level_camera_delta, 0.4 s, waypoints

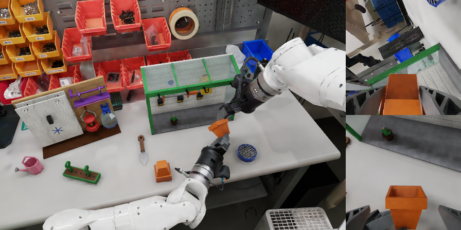R 167 601 553, -44 87 23, 79 25 55, 72. L 151 674 530, 49 1 87, -43 88 22, 35. Camera 774, -3 73 69, 100 3 0

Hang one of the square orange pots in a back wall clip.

R483541510499501500501 L499497501500500500465
